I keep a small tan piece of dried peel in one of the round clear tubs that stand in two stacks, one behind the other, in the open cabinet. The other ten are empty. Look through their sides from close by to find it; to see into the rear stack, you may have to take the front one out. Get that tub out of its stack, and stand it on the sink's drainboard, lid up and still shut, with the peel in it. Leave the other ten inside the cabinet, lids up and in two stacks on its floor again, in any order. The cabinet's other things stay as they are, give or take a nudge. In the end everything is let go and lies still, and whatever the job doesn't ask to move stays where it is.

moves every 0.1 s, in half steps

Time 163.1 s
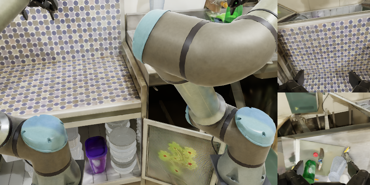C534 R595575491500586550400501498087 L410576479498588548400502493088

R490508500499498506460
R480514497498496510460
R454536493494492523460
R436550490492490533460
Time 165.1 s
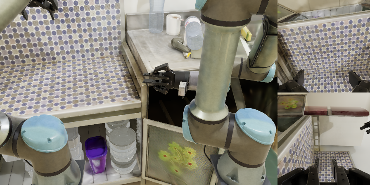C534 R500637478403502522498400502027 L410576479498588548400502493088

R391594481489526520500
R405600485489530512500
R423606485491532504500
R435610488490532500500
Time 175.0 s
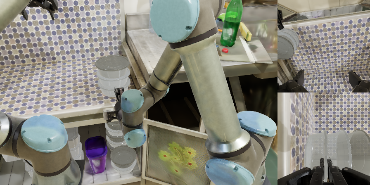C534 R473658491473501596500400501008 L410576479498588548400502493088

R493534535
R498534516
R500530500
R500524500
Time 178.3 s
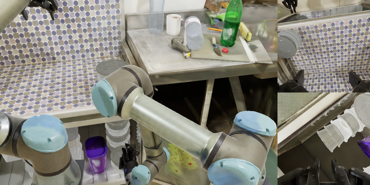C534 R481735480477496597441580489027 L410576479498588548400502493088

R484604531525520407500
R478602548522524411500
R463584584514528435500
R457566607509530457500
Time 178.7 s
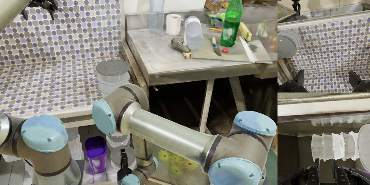C534 R476753489488492599492599507027 L410576479498588548400502493088

R450542626504530484500
R453532624502528492500
R458522613500522500500
R464518602500518500500
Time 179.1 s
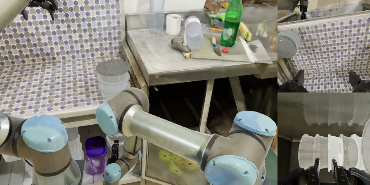C534 R466760514506490599501600510027 L410576479498588548400502493088

R474514580500512500500
R479510567500510500500
R489508543
R493506529
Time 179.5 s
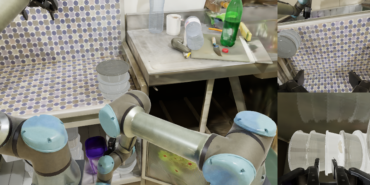C534 R462761525511490599501600510027 L410576479498588548400502493088

R499504512
R499502504
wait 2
R501502511
R503502521
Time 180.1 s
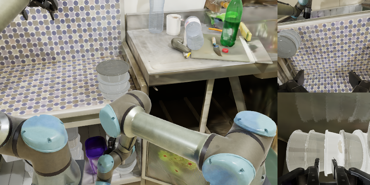C534 R462761527511490599501600510027 L410576479498588548400502493088

R507500539
R509500546500502500500
R508500541
R505502528
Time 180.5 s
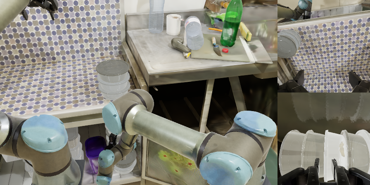C534 R463761535512490599501600510027 L410576479498588548400502493088

R503502513
R501502504
hold
hold
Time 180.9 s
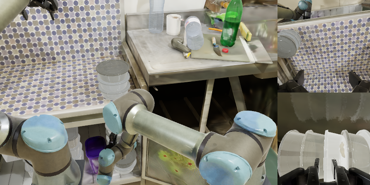C534 R463761536512490599501600510027 L410576479498588548400502493088

R500502500500500500473
R500502500500500500473
R500500500500500500474
R502500500500500500489
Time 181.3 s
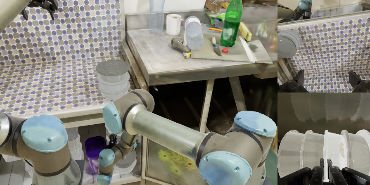C534 R463761536512490599501600510008 L410576479498588548400502493088

R500498500500500500492
R500498500500500500492
R500492500500500500492
R500486500
R500482502
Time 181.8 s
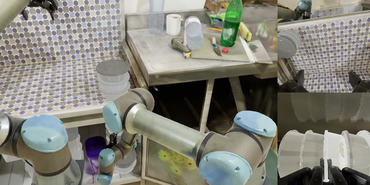C534 R464760536512490599501600509008 L410576479498588548400502493088

R498480501
R498486501
R498490501
R500496502
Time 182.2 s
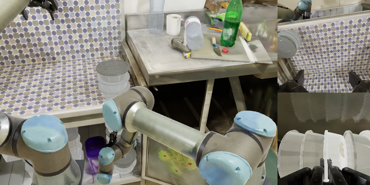C534 R464759536512490599501600509008 L410576479498588548400502493088

R500496502
R500496502
R498496501
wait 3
R500498490
R503498480
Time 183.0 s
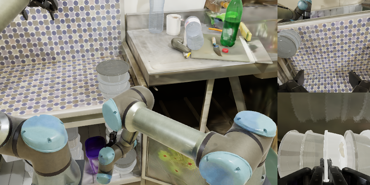C534 R464758535512490599501600510008 L410576479498588548400502493088

R508496452500496500492
R512494433500494498492
R519490398500488498492
R524488378500484498492
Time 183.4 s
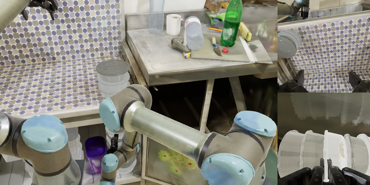C534 R466757521507490599501599510008 L410576479498588548400502493088

R531488357498476500492
R536488352500472500492
R540486347500468500492
R540484345500466500492
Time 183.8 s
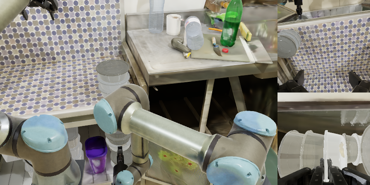C534 R473754494489490599499599510008 L410576479498588548400502493088

R540480347498464500492
R542476348500462500492
R541468351500460500492
R543462352500458500492
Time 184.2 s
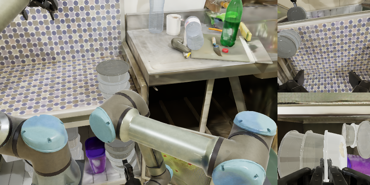C534 R481748466465490593496599510008 L410576479498588548400502493088

R533426374498462500492
R528396396499464498492
R511360439500474498492
R504348468500482500492
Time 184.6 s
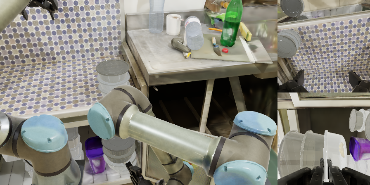C534 R485728449447490584495600508008 L410576479498588548400502493088

R496338493500492502492
R495338497500494500492
R494338501
R494336499500502498492
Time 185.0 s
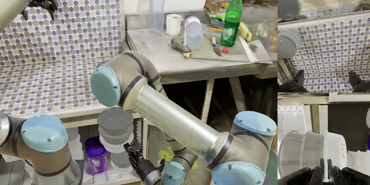C534 R484702449444490582494599508008 L410576479498588548400502493088

R497338497500506500492
R495336495500508500492
R501338496500510500492
R501336496500510500492
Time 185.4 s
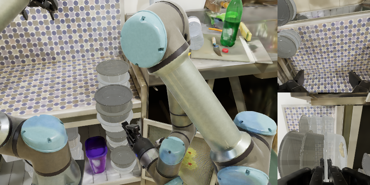C534 R483668448449490585495600508008 L410576479498588548400502493088

R510338500500512500492
R514338503500510500492
R526338511500512500492
R534340514500510500492
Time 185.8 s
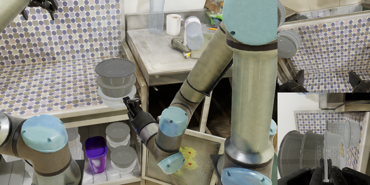C534 R486638449455490589496600509008 L410576479498588548400502493088

R553360542500514500492
R568376566500518500492
R584422601500524500492
R589452617500526500492
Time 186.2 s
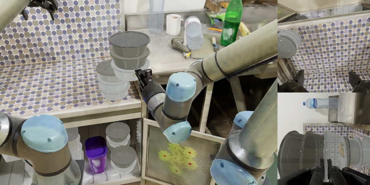C534 R497618460464490593496600509008 L410576479498588548400502493088

R595490631500526500492
R595502631500524500492
R594510630500524500492
R592508630500526500492
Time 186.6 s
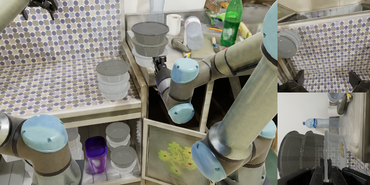C534 R516617487482490598498599510007 L410576479498588548400502493088

R582508617498524500492
R575508607498520500492
R556520582498512500492
R546532565500508500492
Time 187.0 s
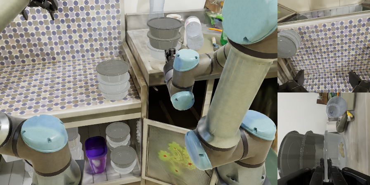C534 R529619505493490599499600510007 L410576479498588548400502493088

R524538535
R514540518
R503534503
R502528500
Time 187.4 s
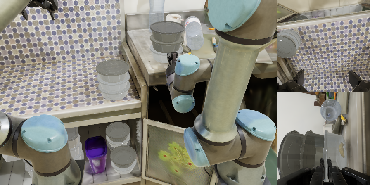C534 R532625509494490599499599510007 L410576479498588548400502493088

R500516498
R500510500
R500504500
hold
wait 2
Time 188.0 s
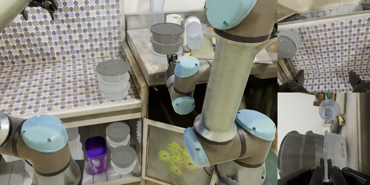C534 R532626509494490599499599510007 L410576479498588548400502493088

R500502500500500500519
R500502500500500500519
R500502500500500500519
R500502498500500500510
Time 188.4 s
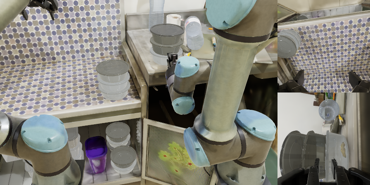C534 R532627509494490599499599510026 L410576479498588548400502493088

R500502490
R501502480
R502484467496500499500
R502466459492500498500
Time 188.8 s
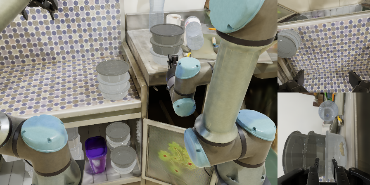C534 R532626505494492599499600508027 L410576479498588548400502493088

R499442471490502500500
R497434487488502499500
R498446500490502500500
R498462500494500499500
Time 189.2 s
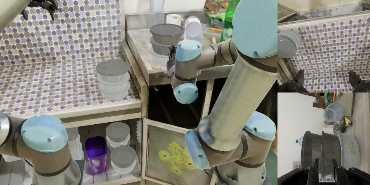C534 R532616502495499600500600501027 L410576479498588548400502493088

R498484500
R500490500
R500498500
hold
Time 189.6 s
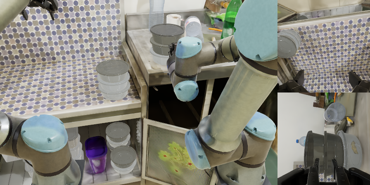C534 R532614502495499600500600501027 L410576479498588548400502493088

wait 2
R498502508
R498502518
R496500532
R496500540
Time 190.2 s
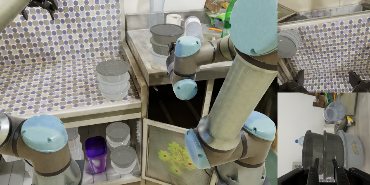C534 R531615505495499600500600501027 L410576479498588548400502493088

R497500536
R498500526
R499498512
R499500504
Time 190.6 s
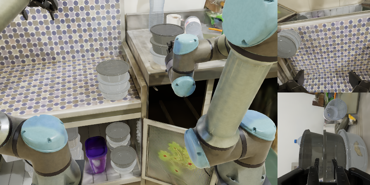C534 R531615509495499600500600501027 L410576479498588548400502493088

hold
hold
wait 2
R500500500500502500473
R500498500500502500473
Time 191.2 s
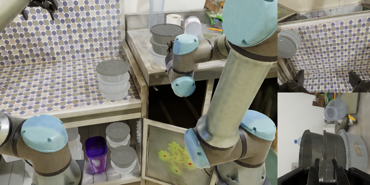C534 R531615509495499600500600501019 L410576479498588548400502493088

R500498500500500500474
R500498502500500500488
R500498500500500500492
R500500500500500500492
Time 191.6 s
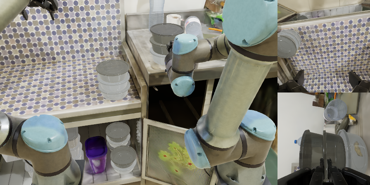C534 R531615510495499600500600501008 L410576479498588548400502493088

R500492500500500500492
R500486500
R500478500
R500478500
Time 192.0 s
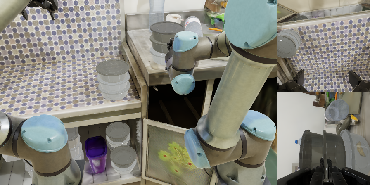C534 R531612509496499600500600501008 L410576479498588548400502493088

R500486500
R500494500
hold
hold
R492494498
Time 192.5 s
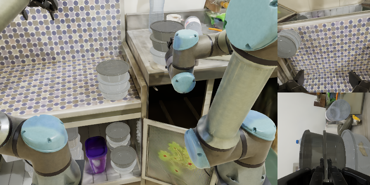C534 R531611509496499600500600501008 L410576479498588548400502493088

R483492494500498502492
R458492486500494502492
R441496479500492502492
R410506474500490500492
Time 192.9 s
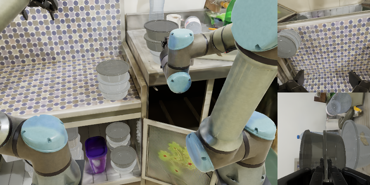C534 R523610507492499600500600501008 L410576479498588548400502493088

R394516472500490500492
R374524467500488500492
R371524464500486500492
R367524463500486500492
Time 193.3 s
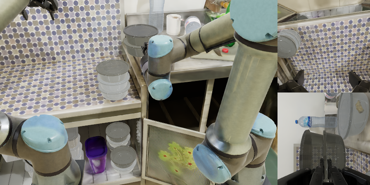C534 R500614501484499599499600501008 L410576479498588548400502493088

R367526463500486500492
R380530468500488500492
R394534472500490500492
R418536480500492500492
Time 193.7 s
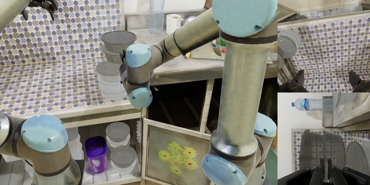C534 R479619495477499597499600501008 L410576479498588548400502493088

R434538484
R465538493
R483536496
R498528500
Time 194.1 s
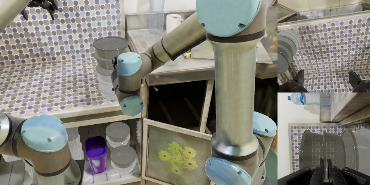C534 R472625494475499597499600501008 L410576479498588548400502493088

R499526498
R500514498
R500508498
hold
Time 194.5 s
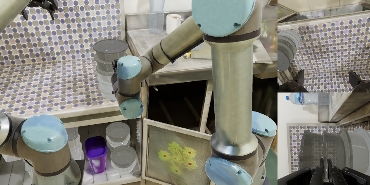C534 R472627494475499597499600501008 L410576479498588548400502493088

hold
hold
R500502500500498498519
R500502500500498498519
R500500500500498500519
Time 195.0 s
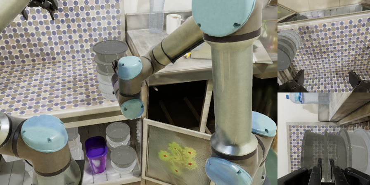C534 R472628494474499597500600501021 L410576479498588548400502493088

R500500500500500502510
R505500487
R506500475
R511528466
